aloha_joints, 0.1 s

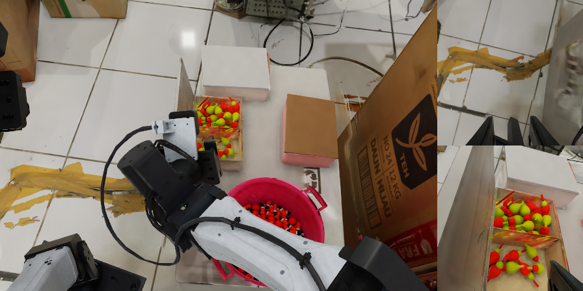R joints 67 102 60 -6 46 22, 279 114 118, 84 14 -52, 31 -92 25, 56. L joints 38 59 83 -87 7 10, 166 333 289, 43 18 -88, 43 -90 2, 27. Camera 4 0 713, 43 11 -90, 32 -95 4
[0.657, 1.032, 1.453, -1.514, 0.115, 0.182, 0.27, 1.167, 1.782, 1.051, -0.104, 0.801, 0.378, 0.57]

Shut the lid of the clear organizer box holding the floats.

[0.657, 1.032, 1.453, -1.514, 0.115, 0.182, 0.27, 1.136, 1.748, 1.075, -0.238, 0.774, 0.854, 0.56]
